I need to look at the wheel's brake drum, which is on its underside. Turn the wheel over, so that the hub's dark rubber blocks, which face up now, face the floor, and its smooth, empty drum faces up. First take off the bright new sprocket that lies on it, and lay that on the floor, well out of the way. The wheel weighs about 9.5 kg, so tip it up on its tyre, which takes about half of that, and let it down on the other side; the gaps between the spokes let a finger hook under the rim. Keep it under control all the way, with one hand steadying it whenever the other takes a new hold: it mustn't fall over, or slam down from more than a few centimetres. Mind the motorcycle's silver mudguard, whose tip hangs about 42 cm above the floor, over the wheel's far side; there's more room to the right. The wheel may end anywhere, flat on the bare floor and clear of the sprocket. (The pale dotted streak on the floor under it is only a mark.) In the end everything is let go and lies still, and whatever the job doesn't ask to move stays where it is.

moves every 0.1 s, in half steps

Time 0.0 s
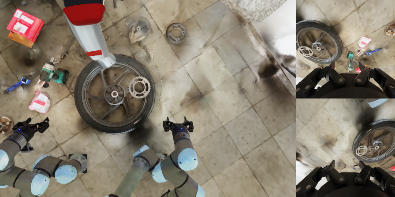C588 R541742233501588547400500501088 L359743231501588547400501500088

L523510511500504500500
L549522523500506500500
L593542541501514498500
L616552552501516498500
L632562560501520498495
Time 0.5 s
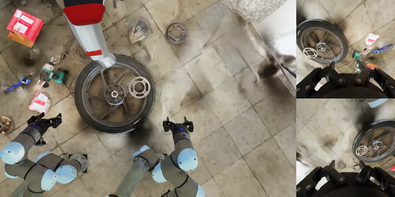C588 R541742233501588547400500501088 L376750239506588547400502509088

L631562562500520498495
L630564560500522498493
L630564558500522498500
L630566558501524498500
L628566559501524498500
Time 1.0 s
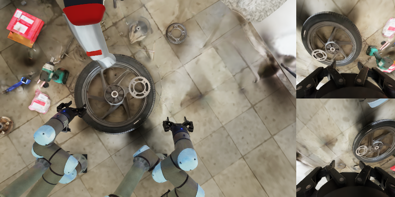C588 R541742233501588547400500501088 L406765252516587546403504526080

L628568559501524496500
L628570559501524496500
L628570559501526496493
L628572559501528498493
L624574560501530498490
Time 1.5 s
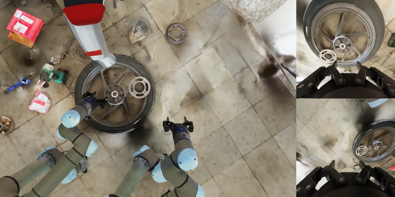C588 R541742233501588547400500501088 L435781266527587542411506545073

L622578560501532498500
L620584559501536496493
L617586557501538496500
L606588554501532496494
L595588553501526498500
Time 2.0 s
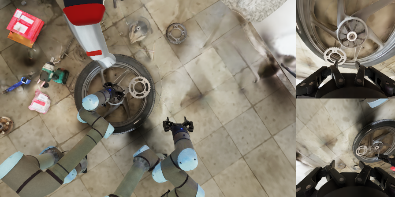C588 R541742233501588547400500501088 L461801279540585534426508567065

L575580543501514498500
L560570535500506498500
L536548522
L525534517
L510514508
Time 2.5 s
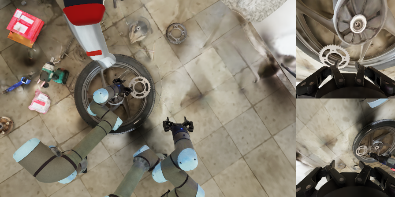C588 R541742233501588547400500501088 L471813286542585532429509570064

L507506502
hold
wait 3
L507512504
L515524509502500501500
L529546516
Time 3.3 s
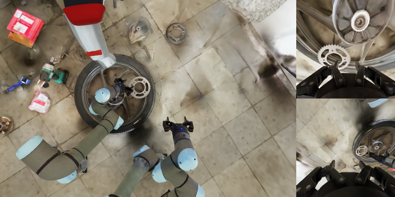C588 R541742233501588547400500501088 L473817287542585533429508570064

L536556520
L534560522
L530556521
L520542516
L515530511
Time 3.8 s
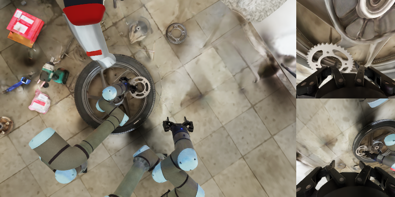C588 R541742233501588547400500501088 L480828291541585533429507570064

L507512504500500500460
L505506503500500500460
L502500501500500500460
L502500501500500500460
L500500500500500500460
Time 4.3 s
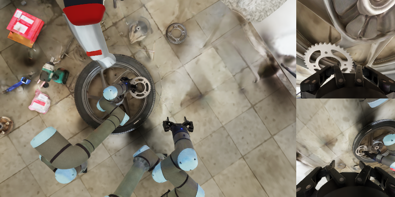C588 R541742233501588547400500501088 L481829291541585533429507570050

L500502500500500500460
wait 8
L485478489
L470456481
L430430460
L402422446502500500460
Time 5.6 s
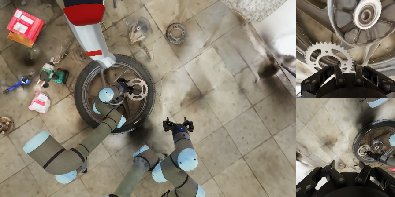C588 R541742233501588547400500501088 L473822286541585533429507570048

L374432434500500502460
L370444431500500502460
L366458432499500502490
L365464430499500502490
L363472431499500504490
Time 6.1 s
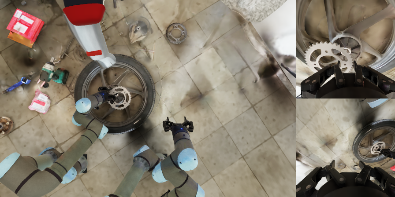C588 R541742233501588547400500501088 L443812270539587532429506570048

L361476429
L361480431501498504490
L361484431
L363488431500500502490
L361492429499500502490
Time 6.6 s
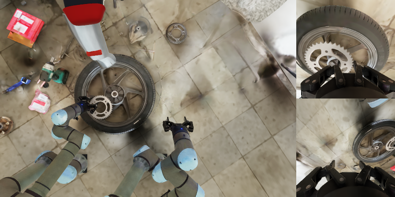C588 R541742233501588547400500501088 L411809254536588531428505570048

L361496429
L361498429499500504490
L363502429
L363504431
L361508431500498502490
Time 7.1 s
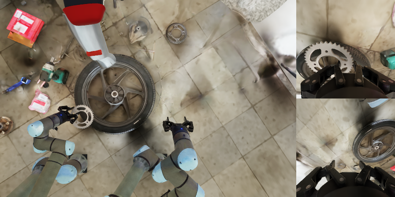C588 R541742233501588547400500501088 L379810238534589530428504570048

L361512431501498504490
L363516429499500504490
L363520429
L365526430499500504490
L364530433
